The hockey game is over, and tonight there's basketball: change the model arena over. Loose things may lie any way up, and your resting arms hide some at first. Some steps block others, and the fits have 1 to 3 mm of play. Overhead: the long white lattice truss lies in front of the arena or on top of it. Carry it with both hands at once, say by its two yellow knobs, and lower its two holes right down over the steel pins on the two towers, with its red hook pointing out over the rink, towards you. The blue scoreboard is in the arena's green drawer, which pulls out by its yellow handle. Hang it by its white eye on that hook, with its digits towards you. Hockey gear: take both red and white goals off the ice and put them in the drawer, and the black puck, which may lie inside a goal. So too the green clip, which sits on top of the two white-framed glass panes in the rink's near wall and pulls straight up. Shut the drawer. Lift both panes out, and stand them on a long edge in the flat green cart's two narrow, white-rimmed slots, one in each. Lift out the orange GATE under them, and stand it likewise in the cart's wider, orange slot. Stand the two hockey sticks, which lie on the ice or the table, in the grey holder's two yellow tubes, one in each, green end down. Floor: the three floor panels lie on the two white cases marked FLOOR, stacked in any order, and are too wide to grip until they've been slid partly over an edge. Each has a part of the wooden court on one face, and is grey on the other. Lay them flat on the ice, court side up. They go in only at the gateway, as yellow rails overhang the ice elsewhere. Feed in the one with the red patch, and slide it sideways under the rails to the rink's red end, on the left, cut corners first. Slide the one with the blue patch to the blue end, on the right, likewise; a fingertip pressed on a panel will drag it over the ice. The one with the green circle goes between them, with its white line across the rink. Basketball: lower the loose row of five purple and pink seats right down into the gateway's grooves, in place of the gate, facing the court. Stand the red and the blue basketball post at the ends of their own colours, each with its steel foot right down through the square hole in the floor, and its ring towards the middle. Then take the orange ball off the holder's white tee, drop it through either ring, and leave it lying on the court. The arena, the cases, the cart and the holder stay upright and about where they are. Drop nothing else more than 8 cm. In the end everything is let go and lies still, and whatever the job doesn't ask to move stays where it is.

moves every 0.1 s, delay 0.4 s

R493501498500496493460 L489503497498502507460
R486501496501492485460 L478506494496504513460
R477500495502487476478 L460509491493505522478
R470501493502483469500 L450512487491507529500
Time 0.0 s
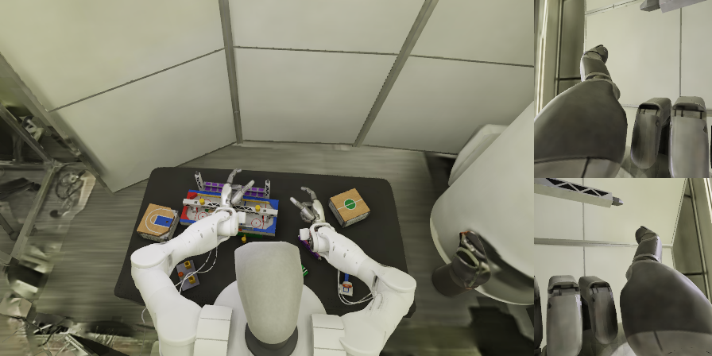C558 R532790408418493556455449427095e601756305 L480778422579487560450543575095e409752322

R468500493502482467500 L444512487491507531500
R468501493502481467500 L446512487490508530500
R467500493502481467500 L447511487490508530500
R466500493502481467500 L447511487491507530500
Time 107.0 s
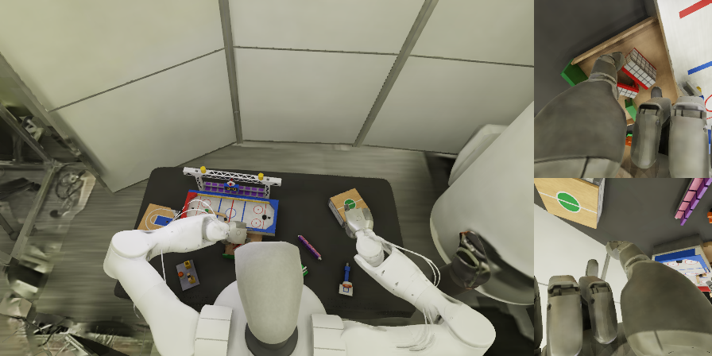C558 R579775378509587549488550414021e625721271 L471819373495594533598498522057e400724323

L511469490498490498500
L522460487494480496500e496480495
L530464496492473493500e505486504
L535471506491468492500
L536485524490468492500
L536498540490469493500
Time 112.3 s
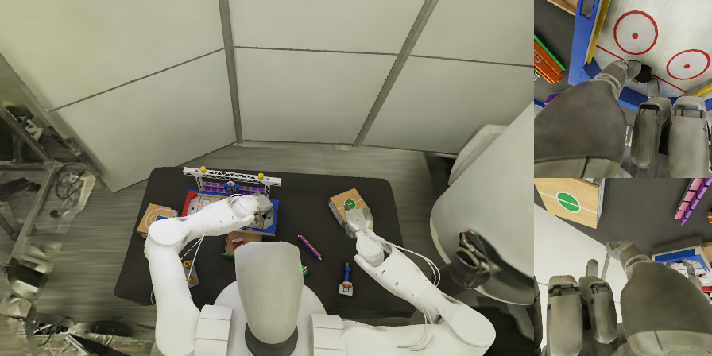C558 R579775378509587549488550414021e625721271 L500813397501600502542498591017e422731336

L484484452
L478492447500502500490
L476496448500503500490
L472515464500503500490
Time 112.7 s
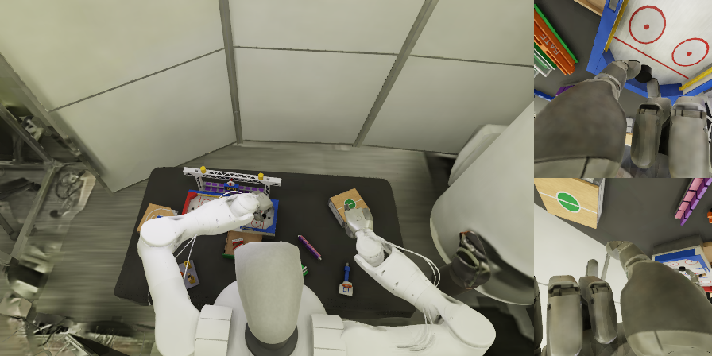C558 R579775378509587549488550414021e625721271 L499804392501600502542498591017e416727334

L468534479500504500490
L476540491500503500490
L486540502
L494530503
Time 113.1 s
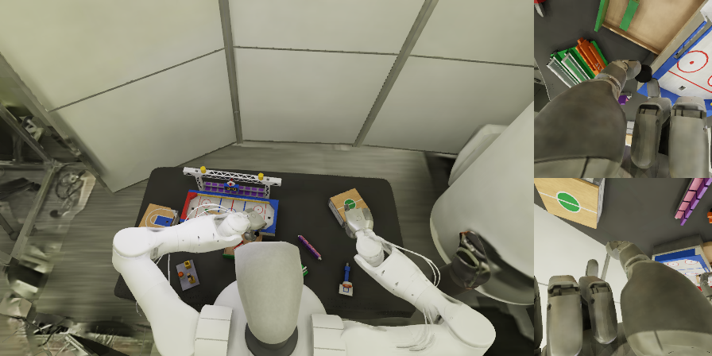C558 R579775378509587549488550414021e625721271 L492800372501600502545498589017e403724326

L499519500
L501510499
L500505499
hold
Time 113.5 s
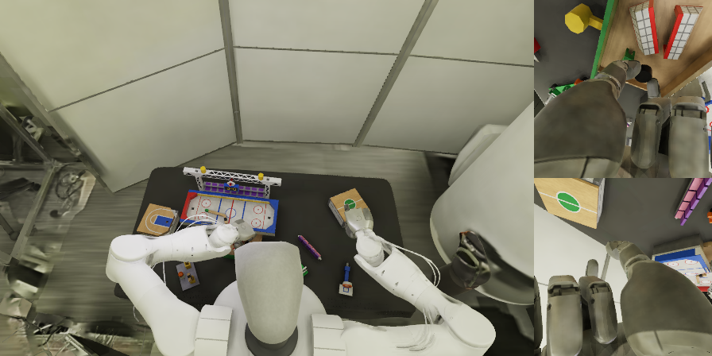C558 R579775378509587549488550414021e625721271 L482816368501600503548497587017e399729321

hold
hold
hold
L500500500500501500521
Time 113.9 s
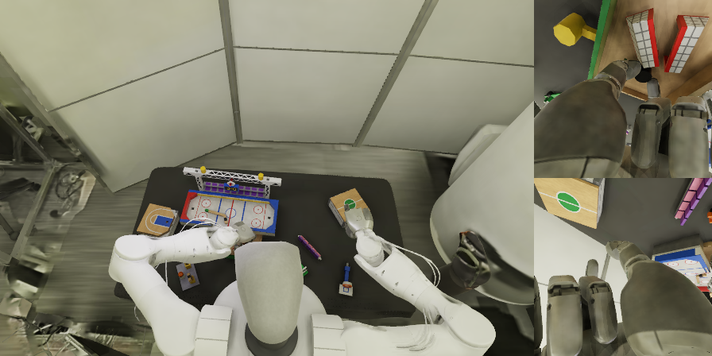C558 R579775378509587549488550414021e625721271 L482821368501600502549497587017e400731322

L500500500500501500521
L500500500500500500515
hold
hold
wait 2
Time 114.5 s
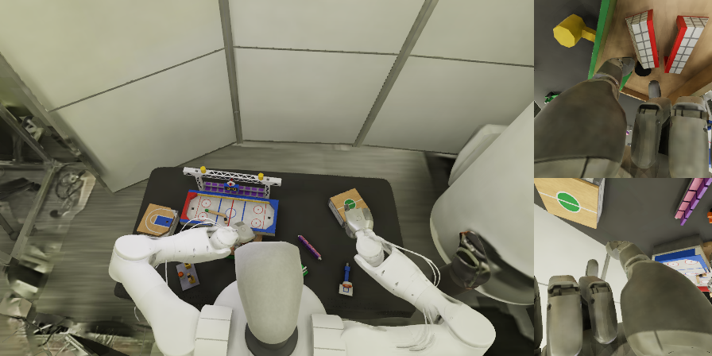C558 R579775378509587549488550414021e625721271 L482822368501600502549497587031e400731322

L500492500
L500485500
L497478491499504499500
L495475481499507498500
L490484467499512498500
L486493455499516498500
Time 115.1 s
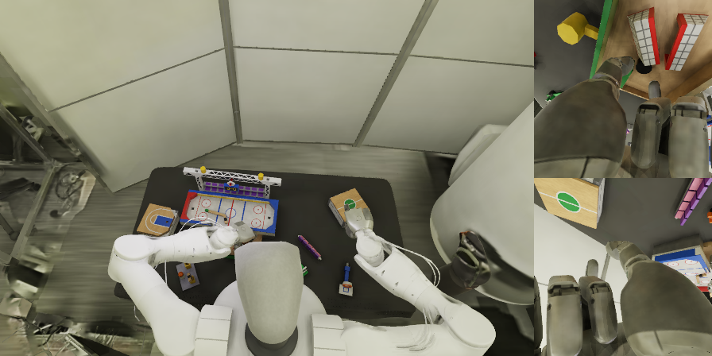C558 R579775378509587549488550414021e625721271 L482819368501600502549497587033e399730321

L486504453500515500500
L487512454501514502500
L491511466501511502500
L494509479501507502500
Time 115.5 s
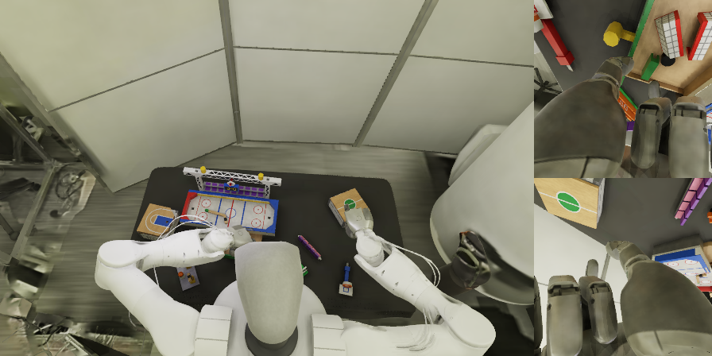C558 R579775378509587549488550414021e625721271 L479812356504600500562497579033e392726315

L497505490501503501500
L499501497
hold
hold
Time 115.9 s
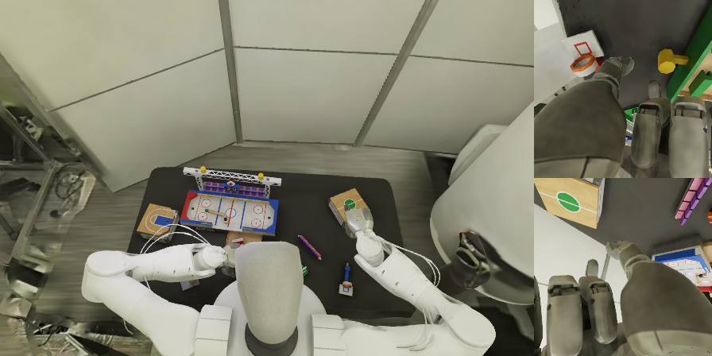C558 R579775378509587549488550414021e625721271 L475815340502600501575498566033e387725308

hold
L500500500500500500466
L500500500500500500466
L500500500500500500492
hold
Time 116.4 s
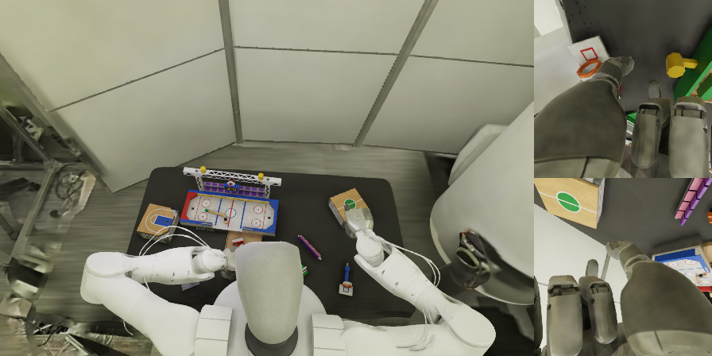C558 R579775378509587549488550414021e625721271 L475816338502600502576498565033e387725307

hold
hold
L500506502
L500513503
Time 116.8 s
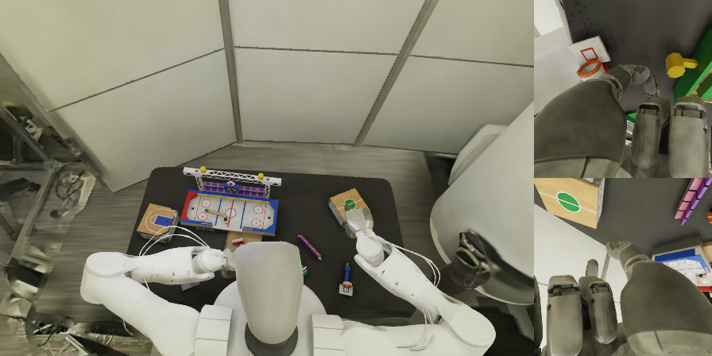C558 R579775378509587549488550414021e625721271 L475816338502600502576498565000e387726308

L502515510
L503513517499500500500
L504507522
L504502526
L505500527
L505499527
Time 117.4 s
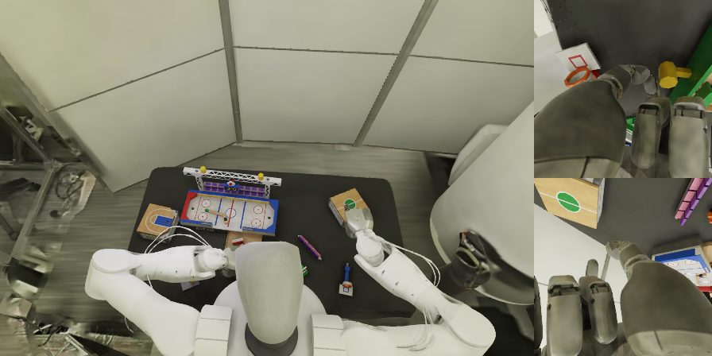C558 R579775378509587549488550414021e625721271 L475821340501600502576498565000e389727310

L505499527
L504499527
L504500524
L504500523
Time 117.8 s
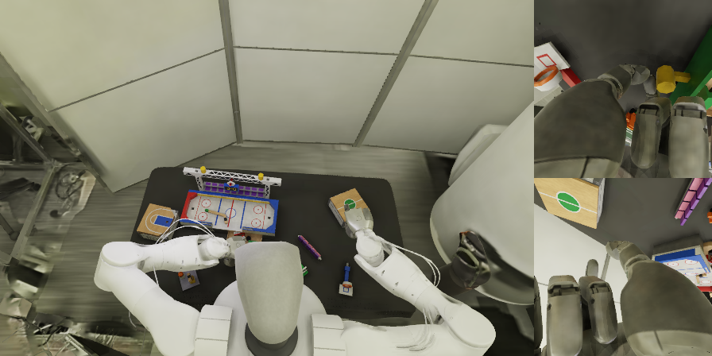C558 R579775378509587549488550414021e625721271 L476822351502600501576498565000e393728316

L503500515
L502500507
L501500502
hold
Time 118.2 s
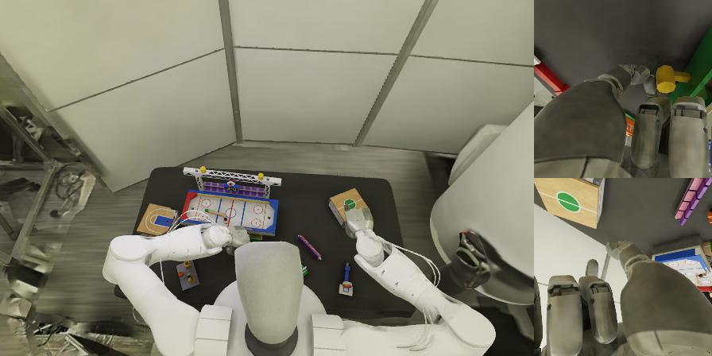C558 R579775378509587549488550414021e625721271 L478822363502600501576498565000e398728321

hold
hold
L501500502
L501500503
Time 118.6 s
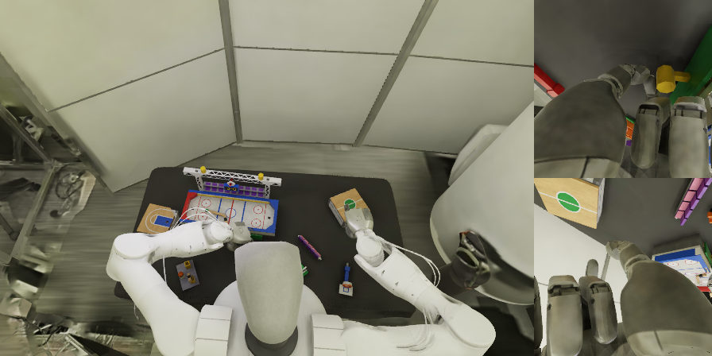C558 R579775378509587549488550414021e625721271 L478822366501600501576498565000e400729323

L501499503
L500499503
L500500504
L500500503
L501500503
L501500504
